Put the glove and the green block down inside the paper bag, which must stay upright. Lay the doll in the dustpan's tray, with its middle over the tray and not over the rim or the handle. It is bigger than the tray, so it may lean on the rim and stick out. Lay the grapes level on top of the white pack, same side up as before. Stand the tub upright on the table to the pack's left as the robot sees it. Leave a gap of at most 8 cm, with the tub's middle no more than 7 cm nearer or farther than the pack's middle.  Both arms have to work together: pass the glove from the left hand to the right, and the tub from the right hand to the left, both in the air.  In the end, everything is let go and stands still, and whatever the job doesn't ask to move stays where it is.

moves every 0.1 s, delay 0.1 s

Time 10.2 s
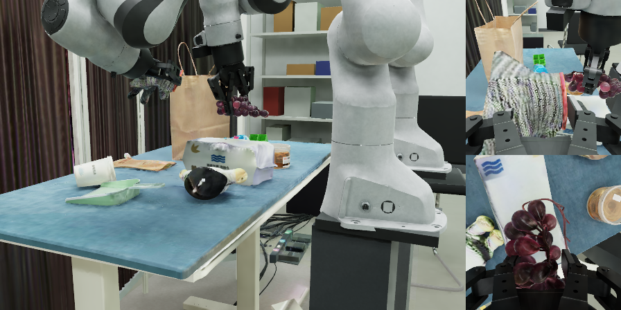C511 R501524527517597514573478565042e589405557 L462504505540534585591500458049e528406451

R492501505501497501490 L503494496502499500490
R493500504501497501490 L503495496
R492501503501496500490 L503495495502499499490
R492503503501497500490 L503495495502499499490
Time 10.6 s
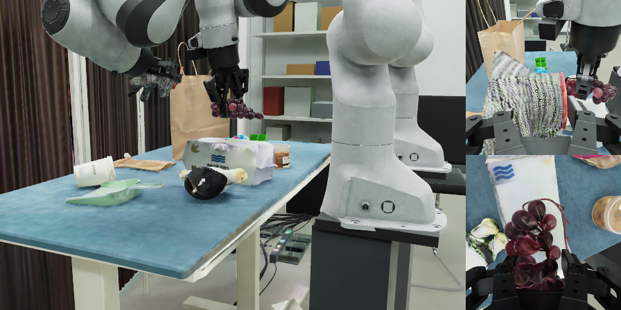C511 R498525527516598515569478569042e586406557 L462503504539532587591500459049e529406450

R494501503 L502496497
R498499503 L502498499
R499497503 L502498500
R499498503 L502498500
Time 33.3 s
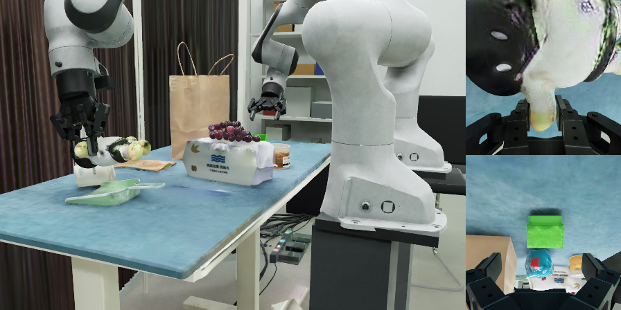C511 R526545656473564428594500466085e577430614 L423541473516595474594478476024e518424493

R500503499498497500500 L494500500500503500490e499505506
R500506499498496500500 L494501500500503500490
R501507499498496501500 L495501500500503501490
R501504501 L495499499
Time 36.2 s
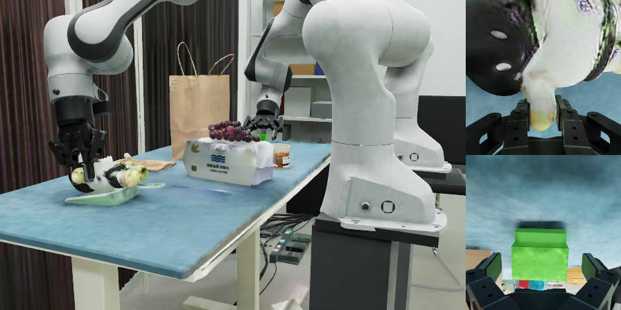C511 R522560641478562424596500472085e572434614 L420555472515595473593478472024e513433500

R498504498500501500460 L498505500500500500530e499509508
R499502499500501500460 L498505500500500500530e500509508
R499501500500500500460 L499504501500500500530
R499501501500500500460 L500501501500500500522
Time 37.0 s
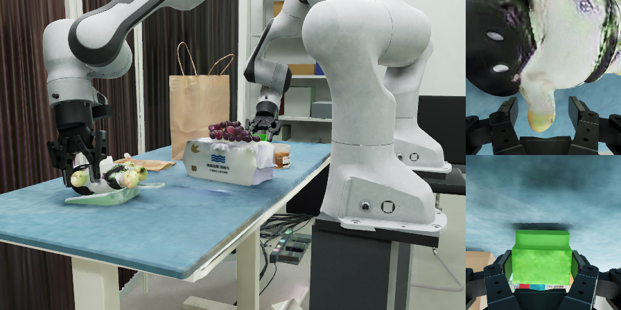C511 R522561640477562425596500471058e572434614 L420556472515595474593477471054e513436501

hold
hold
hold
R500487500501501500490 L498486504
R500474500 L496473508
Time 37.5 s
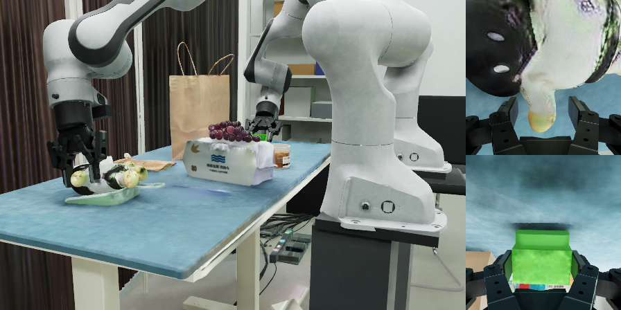C511 R522561640477562425596500471058e572433613 L420556473515595473593477472054e513435501

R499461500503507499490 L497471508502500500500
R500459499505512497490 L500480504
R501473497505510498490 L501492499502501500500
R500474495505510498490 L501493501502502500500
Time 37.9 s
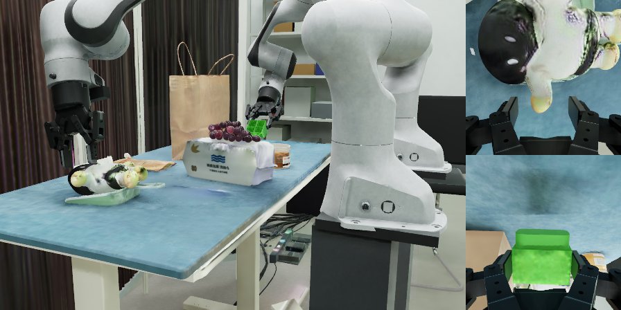C511 R521547641471566431592500461058e578423606 L418546475515596476593478471054e516431500

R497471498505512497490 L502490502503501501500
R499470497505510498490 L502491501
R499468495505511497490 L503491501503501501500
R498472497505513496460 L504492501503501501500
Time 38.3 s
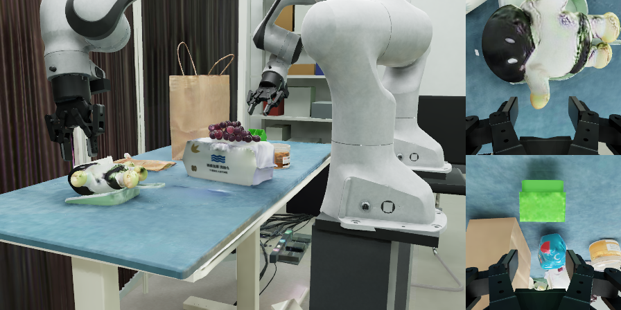C511 R520535640463572441585500447047e586413596 L419543476514597479593480469054e517428498

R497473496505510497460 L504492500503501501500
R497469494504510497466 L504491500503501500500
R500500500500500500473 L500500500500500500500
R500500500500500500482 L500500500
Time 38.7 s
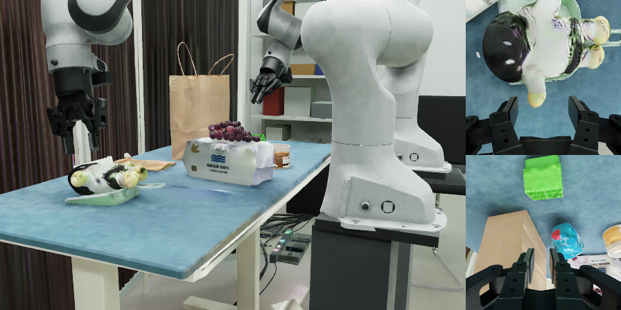C511 R518525639458576451577501436014e594406587 L420540476513598482593482468054e519425496

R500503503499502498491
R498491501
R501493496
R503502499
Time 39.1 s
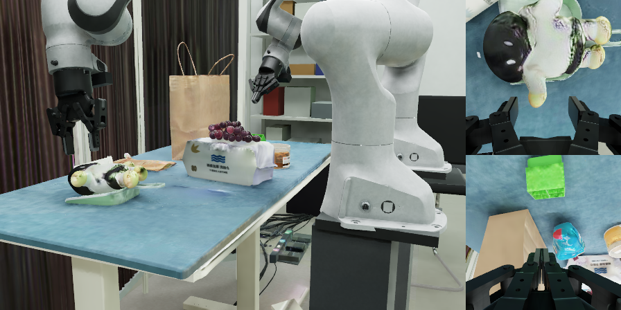C511 R517525640458577451576500435001e594407587 L420540477513597482593482468054e519426496

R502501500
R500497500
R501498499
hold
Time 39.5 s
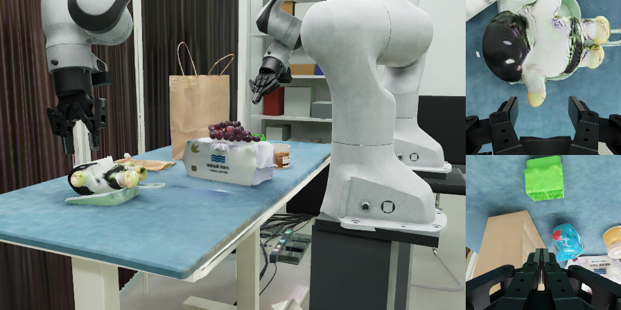C511 R518525640459577451576500435001e594407587 L420540476513597481593482468054e519426496

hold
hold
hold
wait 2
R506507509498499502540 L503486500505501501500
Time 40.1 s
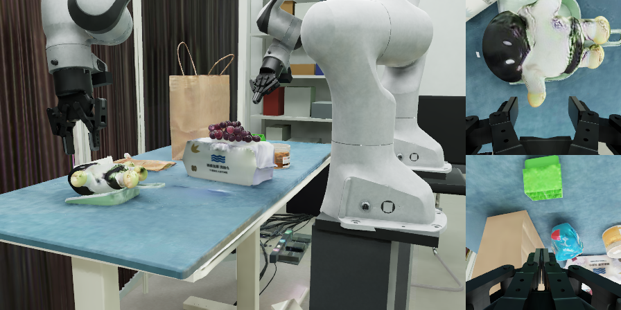C511 R518525639459577451576500435001e594407588 L420540476513597482593482468054e519424495

R512515518496497504540 L506472500510502502500
R515520525495496505540 L513464498512503502531
R512520524495496504540 L518469497510503501531
R508517520495496504540 L521476500509502501528
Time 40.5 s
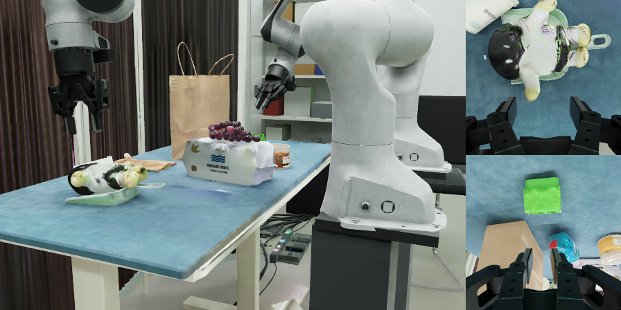C511 R524531646457572445579500438026e589411595 L423529476510599495593489464061e525416485

R509518519495496504540 L520476500509502502520
R507512513497498502540 L512485497506501501512
R504511510498498502538 L511489498505501501500e513490479
R502510508498497503530 L511491501504501501500
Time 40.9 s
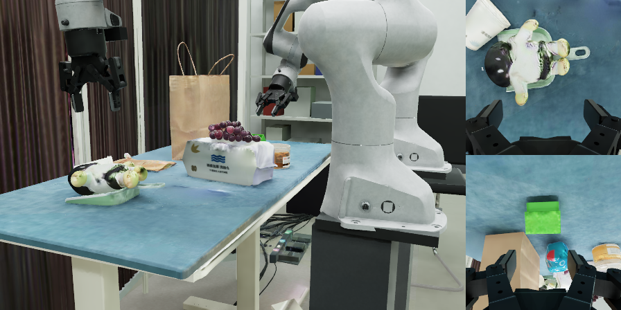C511 R528538653457567440581500442059e584418605 L429520475508599506592495461085e533407470

R505515510497498502522 L514488502505501501500
R504512509498499502513 L508491496503500500500
R499506502499499502505 L505493497502500500500
R496505499499498501500 L506496502502500500500
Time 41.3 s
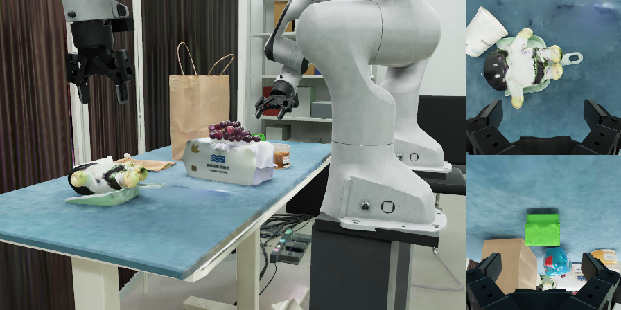C511 R529543656457564437583500444085e582423610 L433516475507599512592498460085e537404458

R498510499498499501500 L507495502
R499510501 L506495496503500501500
R500507501499499502500 L505496497e504501470
R499505501 L506496501502500500500
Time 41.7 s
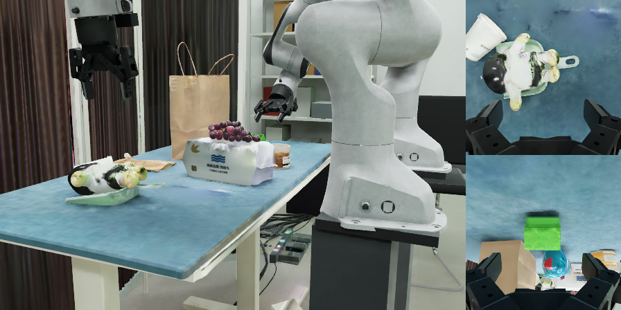C511 R529546655458563435584500445085e581425612 L436514475507599515591500460085e539403446

R498507501498499501500 L505497500
R499506501 L503497500
R499503501 L502499499
hold
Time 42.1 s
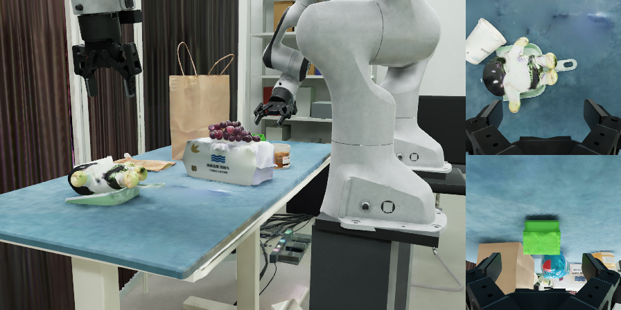C511 R529548655458561433584499446085e580427613 L437513475507598516591501460085e540403440

R499498500
hold
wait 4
R494509490
R488517481
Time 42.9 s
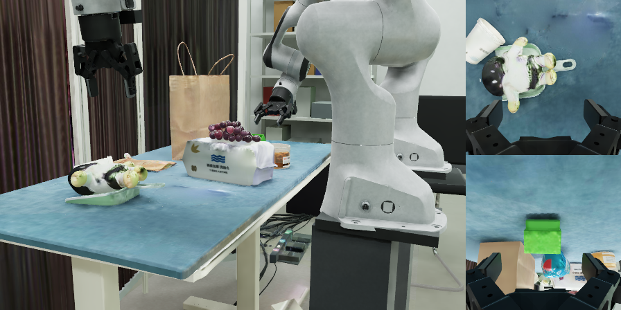C511 R528548655457561433584500446085e580427613 L437513475507598516591500460085e540403440

R485523477
R487519483
R492512490
R494509492
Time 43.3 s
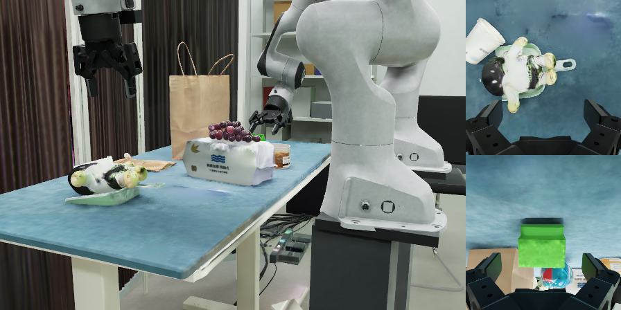C511 R523555646458561433584500446085e577428612 L437513475507598516591500460085e540403440

R494509492
R494508493
R496506495
R497505496
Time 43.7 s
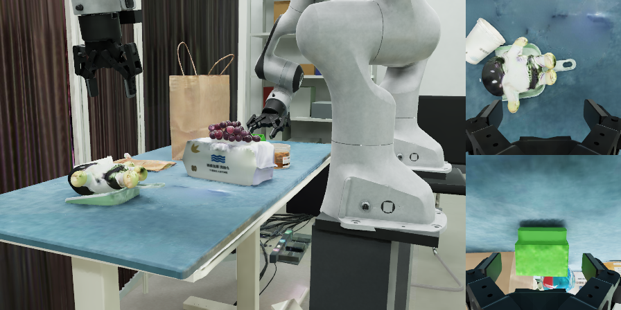C511 R521558643458561433584500446085e575429612 L437513475507598516591500460085e540403440

R497506496
R496506495
R496505496
R497503498501501500460
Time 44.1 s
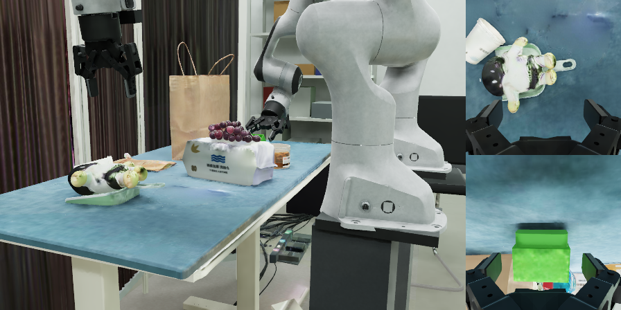C511 R520560641458561433584500446085e575429612 L437513475507598516591500460085e540403440

R499502500501501500460
R500501499500500500460
R499500499500500500460
R499500500500500500460
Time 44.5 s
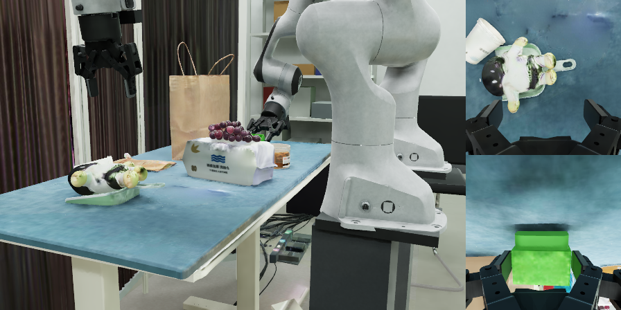C511 R520561641457561434584500446060e574429611 L437513475507598516592500460085e540403440

R499501501500500500460
R500501500500500500460
R500501500500500500460
hold
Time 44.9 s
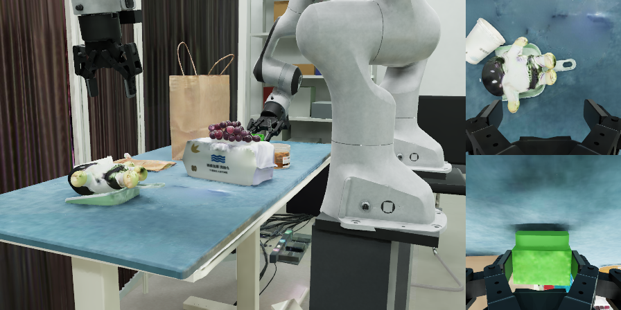C511 R520561641457561434584500446058e575429611 L437513475507598516592500460085e540403440

hold
R500487500
R501473499501501499490
R503455496504508497490
R505448491507514495490
R505449486508516494490
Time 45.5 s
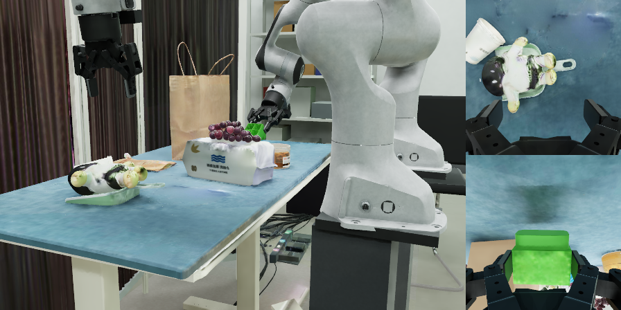C511 R520549641454565440579500439058e581420604 L437513475507598516592500460085e540403440

R503450485507515493490
R501452488507515493490
R501451486507516492490
R500451484506516492490
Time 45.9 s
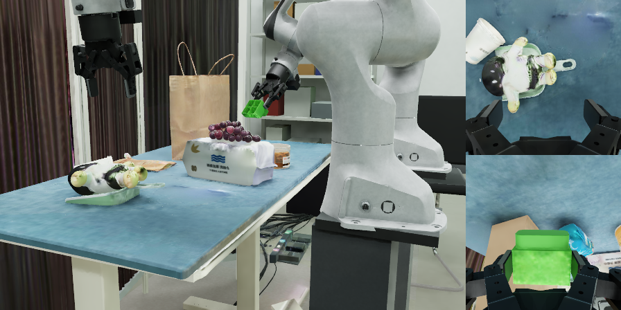C511 R520527637449576459563500422058e599405583 L437513475507598516592500460085e540403440

R498452483505515491490
R495454483504516491490
R493455483505516491490
R491455480504515490490
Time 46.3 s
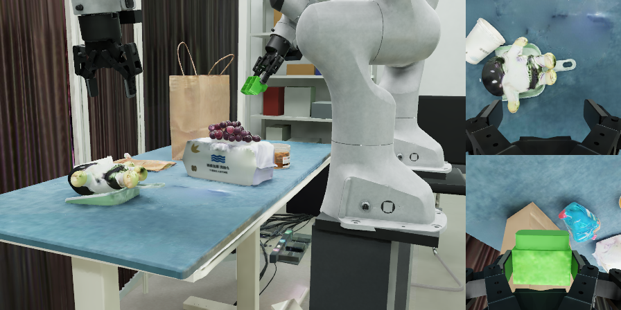C511 R518507631451584478542500409058e618401565 L437513475507598516592500460085e540403440

R491455481503516489490
R487457481502516489490
R484458480502516490490
R481462479501515490490
